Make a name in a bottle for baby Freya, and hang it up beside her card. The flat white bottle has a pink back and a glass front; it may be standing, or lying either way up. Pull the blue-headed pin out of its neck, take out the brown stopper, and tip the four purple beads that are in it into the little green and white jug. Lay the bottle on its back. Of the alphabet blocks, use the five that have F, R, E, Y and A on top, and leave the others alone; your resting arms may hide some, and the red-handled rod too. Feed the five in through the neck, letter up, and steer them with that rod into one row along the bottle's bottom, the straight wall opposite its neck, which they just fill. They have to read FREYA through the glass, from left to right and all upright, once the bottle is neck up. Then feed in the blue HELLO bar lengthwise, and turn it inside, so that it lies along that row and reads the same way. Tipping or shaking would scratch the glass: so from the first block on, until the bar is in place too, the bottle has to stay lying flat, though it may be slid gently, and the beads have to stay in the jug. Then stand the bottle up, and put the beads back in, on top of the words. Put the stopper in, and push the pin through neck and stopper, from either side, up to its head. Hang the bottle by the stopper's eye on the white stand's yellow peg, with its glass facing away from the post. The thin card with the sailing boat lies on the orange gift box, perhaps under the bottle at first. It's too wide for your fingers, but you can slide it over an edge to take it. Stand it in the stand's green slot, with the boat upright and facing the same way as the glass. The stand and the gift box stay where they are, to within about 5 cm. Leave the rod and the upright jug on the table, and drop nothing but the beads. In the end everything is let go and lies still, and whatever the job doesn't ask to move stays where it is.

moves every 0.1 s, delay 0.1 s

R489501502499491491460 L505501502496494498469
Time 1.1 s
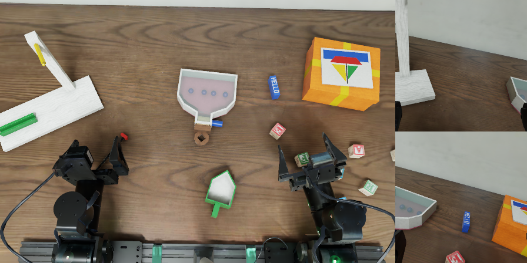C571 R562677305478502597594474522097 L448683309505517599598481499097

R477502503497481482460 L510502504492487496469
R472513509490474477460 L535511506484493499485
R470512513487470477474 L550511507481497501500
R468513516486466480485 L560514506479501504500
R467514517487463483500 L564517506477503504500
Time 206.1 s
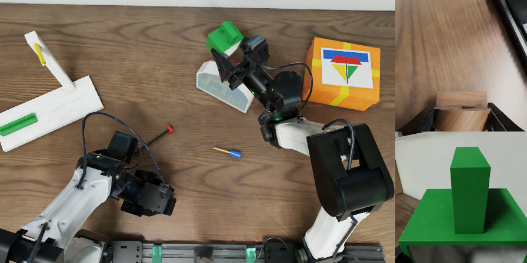C571 R520669364436493577577497564067 L485712273557579477465497406040

R491478506486502478490
R490475506485501476490
R487477506486497472490
R484480508486494470490
R487456493497487469490
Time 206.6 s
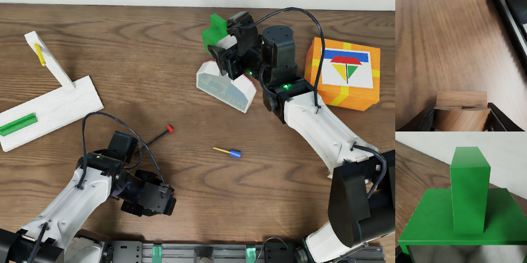C571 R518669365443546568576498565067 L485712273557579477465497406040

R489436480506481469490
R494428462513473469490
R495428454517468469490
R498444446517464469490
R499451443518462470490
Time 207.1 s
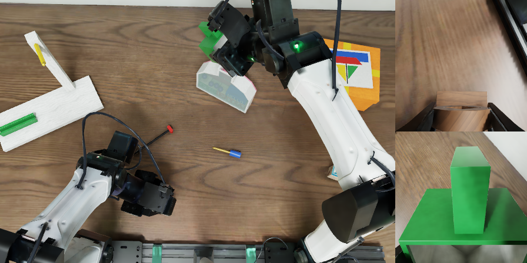C571 R518656350451573547548477585067 L485712273557579477465497406040

R501468442516460472490
R503484442513459472490
R503495443511459472490
R503503443510458473490
R504514443509457474490
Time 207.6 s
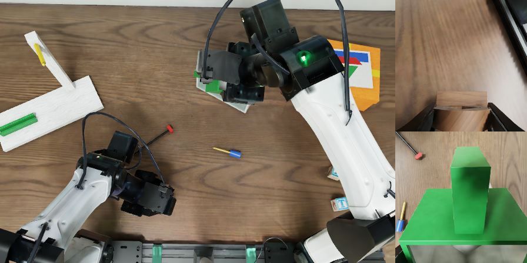C571 R519655328462588530491465593067 L485712273557579477465497406040

R506522444507457475490
R505530446507457476490
R504535448506458477490
R503542449505458479490
R503547451504459480490
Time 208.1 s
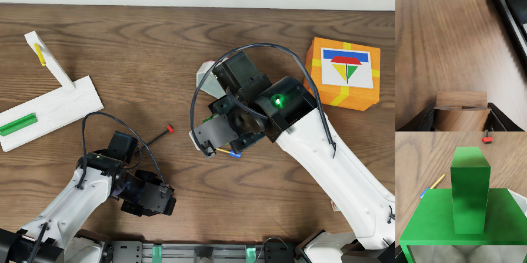C571 R519672307479597515437475573067 L485712273557579477465497406040

R503553452502461482490
R502557454501463484490
R503562457498467485490
R504566457495471485490
R505557467495478488490
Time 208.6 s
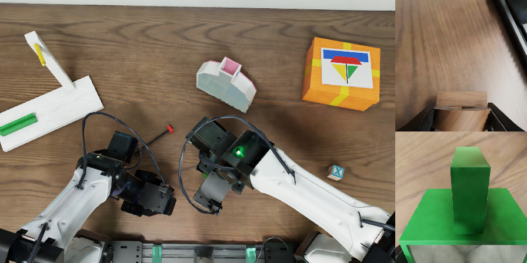C571 R518699289495600506408493538067 L485712273557579477465497406040

R507550474495484490490
R506533485497490494490
R504524491498493496490
R503517494499495498490
R504515494499496498490
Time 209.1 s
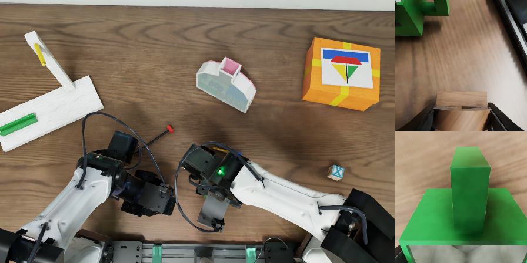C571 R519715284502600502404501529067 L485712273557579477465497406040

R504511493499496498490
R503508494499496498490
R502504495499496498490
R502503495499496498490
R501503495499496498490
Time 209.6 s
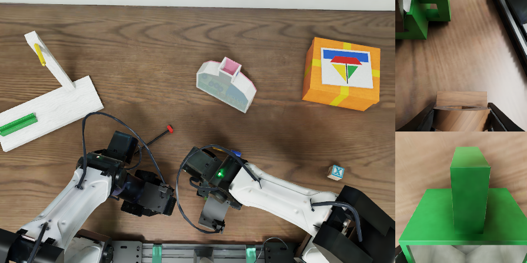C571 R520717283502600501404502528067 L485712273557579477465497406040

R502503495499496498490
R502503495499496498490
R502502496499497498490
R502502496
R502502496
R502502497
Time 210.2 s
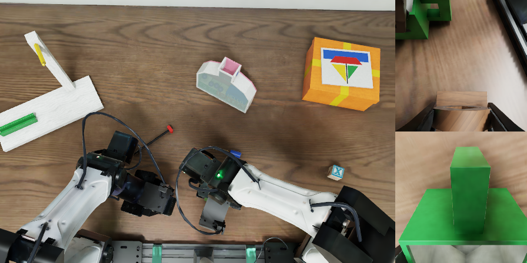C571 R520717283503600502403502525067 L485712273557579477465497406040

R502502498
R502502498
R502502498
R502502498
R502502498
R501502498
R501502498
R501502498
R501502498
R501502498
R501502498
R501502498
R501502498
R501502498
R501502498
R501502498499501500531
R501502498499500500531
R502502498499500499524
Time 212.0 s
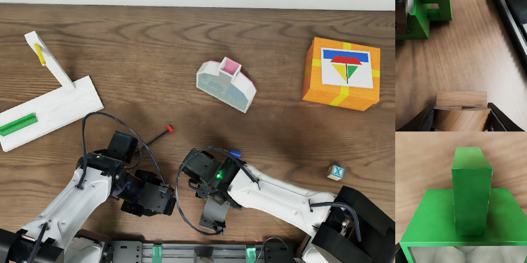C571 R521719282505600501403505525096 L485712273557579477465497406040

R497496501
R496495502
R496495502
R494483503502502503500
R493471503502503504500
R488456500501503507500
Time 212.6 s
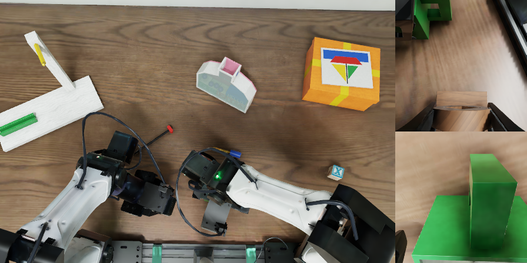C571 R522717281507600500403507525096 L485712273557579477465497406040

R482447498499504511500
R483452500495512515460
R485460504492519519460
R495478510488528520475 L497489502499498503490
R503491515485534521493 L494478504499495506490
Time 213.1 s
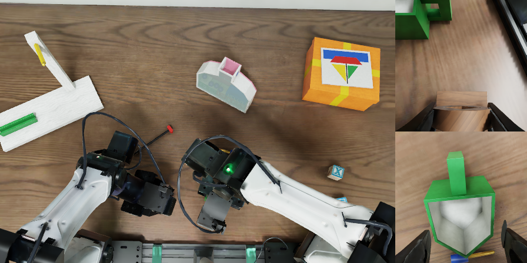C571 R519702282492600495408494539054 L485712272556579476465497406040

R506496517484536523500 L497463518500489510490
R508498515483536523500 L501453533502484512490
R507495515482536525500 L510453548501478515490
R506493516483536526500 L517457557499474518490
R506492517483535527500 L522460564498469518490
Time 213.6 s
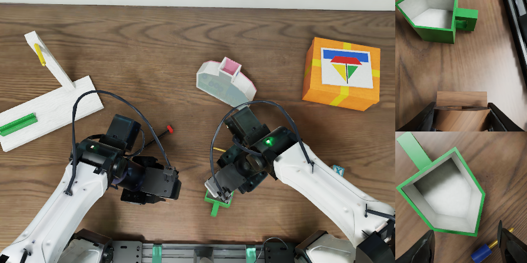C571 R525703293461591491441482579050 L488694284550586486481495402040

R506492517483535528500 L522463566498465517490
R507494517481535529500 L521463568501462514490
R508497517479535530500 L522463570503460512490
R511498518481533530500 L523465571504458509490
R513500519482532530500 L524466573505457506490
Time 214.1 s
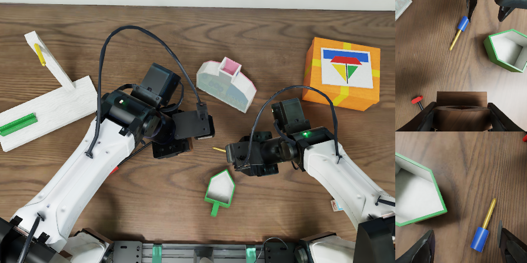C571 R531704303431572505490484598050 L501678310540592507522498402040

R515507515485527525500 L525467575506456501490
R515512512488523521500 L526468577508455497490
R509518502489514515500 L527471575509458494490
R503520495490508510500 L529473573510461491490
R499513493492503507500 L524480560509467492490
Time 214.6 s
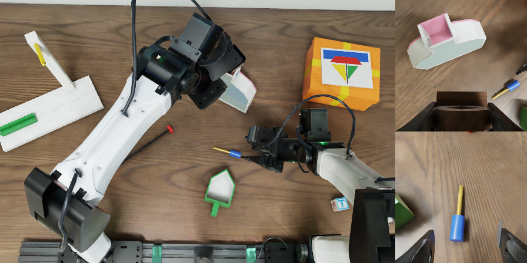C571 R536711309420557520520492598050 L516665339536587533564502424040

R499505494494502505500 L518486548507473492490
R500499497497502504500 L513491537505478493490
R500499498498502504500 L512492533505482493490
R501499498498502504500 L511496526504487495490
R501499497497501503500 L511500522504490496490
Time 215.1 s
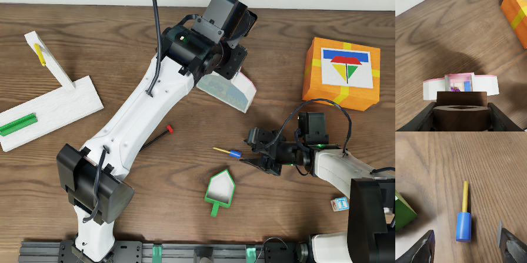C571 R536712308420556520521496598050 L524662353537581546581497441040

R500499498498501503500 L507508514503493499490
L503515509501494501490
L499521505500495503490
L497526504498496505490
L497520504499497504490
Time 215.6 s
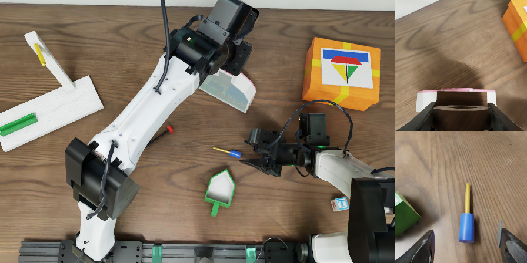C571 R536712308418554519522498598050 L526666355537580547583494444040

L498514504501497504490
L498512504500497504490
L498509503501497504490
L498506504501497503490
L498506504501497503490
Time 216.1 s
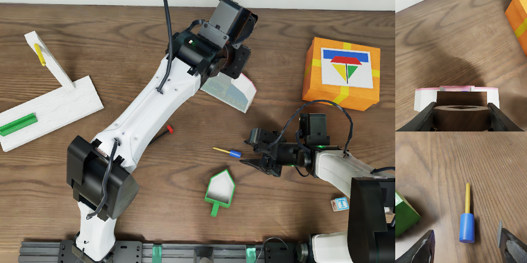C571 R536712308418554519522498598050 L526668355537581547583494444040

L498506504501497503490
L498505504501497503490
L498505504501498503490
L499505503
L500505503
L500504502
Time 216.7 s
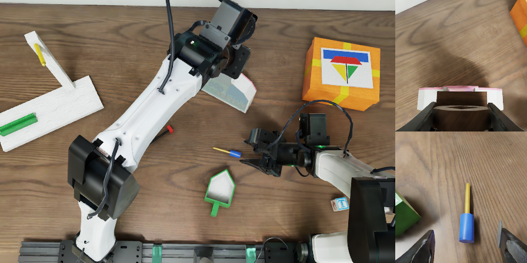C571 R536712308418554519522498598050 L525669356534581548584497446040

hold
hold
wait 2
R500505503500502498500
R499509506499504496500
R496517504498504496500
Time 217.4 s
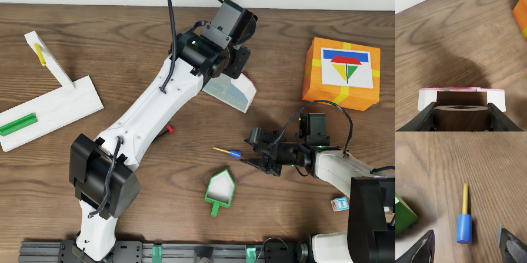C571 R536713309419554522523496597050 L525670356533581548584497446040

R492522502497505498500
R489525497496503499500
R488525494495502501500
R491520495495502500500
R495515496495502500500
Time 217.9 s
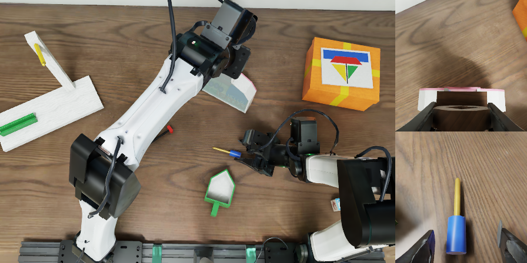C571 R533721310419554525527495596050 L525670356533581548584497446040

R497508498497501499500
R498504499
R498502499
R498501499
R498501499
R498501499
R498501499499500499460
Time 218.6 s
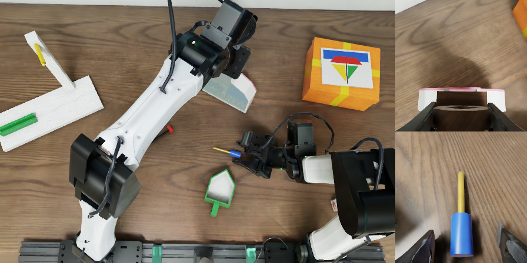C571 R533723310420554524528497596050 L525670356533581548584497446040

R499500500500500500460
R500500500500500500471
R500501501500500499484
R500500501500500499485
R500500501500500500485
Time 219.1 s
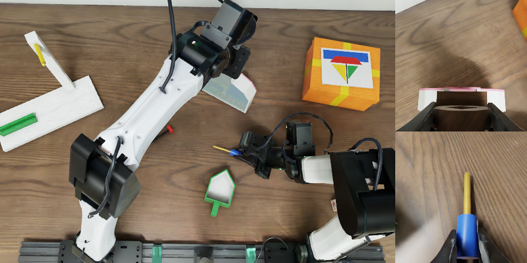C571 R532723310420554524527498596016 L525670356533581548584497446040

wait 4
R499483501501499502490
R497465501501497505490
R502445511500499509490
R506429525501500513490
R519428543494506516490
R530433554488510519490
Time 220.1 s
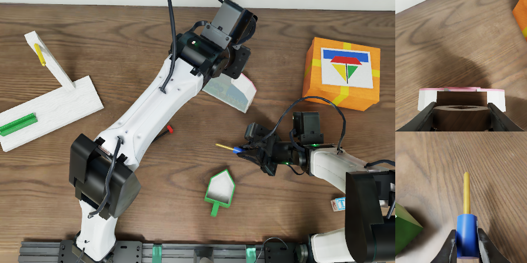C571 R535709311417553518531516594016 L525670356533581548584497446040

R537436563487512519490
R540440565487513519490
R532449554493510516490
R525458544497508513490
R514470528498505511490
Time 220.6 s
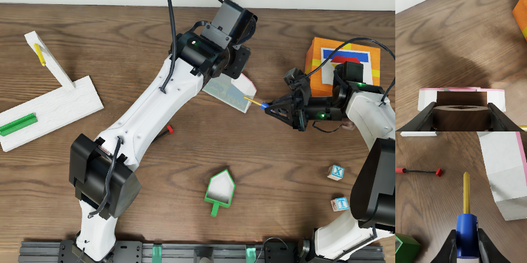C571 R550690333413544522542542581016 L525670356533581548584498446040

R510477521498504509490
R503486515498503507490
R498493512498503506490
R493496512498502504490
R490496513499502503490
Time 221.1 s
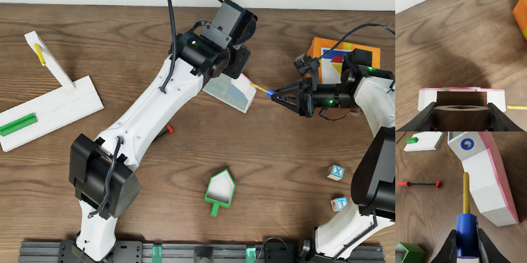C571 R552687337412542523543548576016 L525670356533581548584498446040

R487495512501500503490
R487494511501500503490
R490494509
R493494507501500502490
R496495506
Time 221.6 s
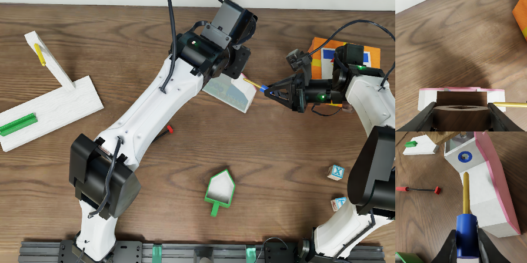C571 R547687340412542523543549576016 L525670356533581548584498446040

R498495506502500502490
R499494506503500502490
R499494505503500502490
R499494505503500502490
R499494504503499502490
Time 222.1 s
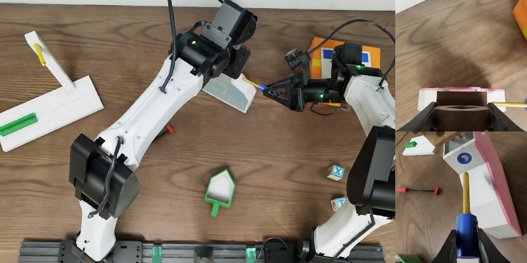C571 R547688341412542523543548576016 L525670356533581548584498446040

R499495503502499503490
R499495503502499502490
R499495502
R499496501
R499498500
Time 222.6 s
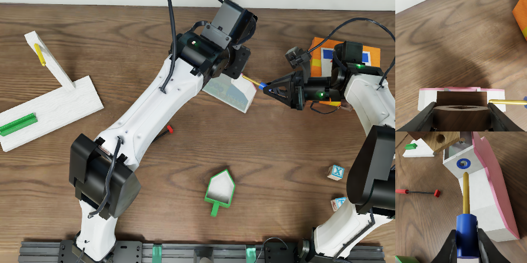C571 R547686342412541524543548577016 L525670356533581548584498446040

hold
hold
hold
hold
L501500501
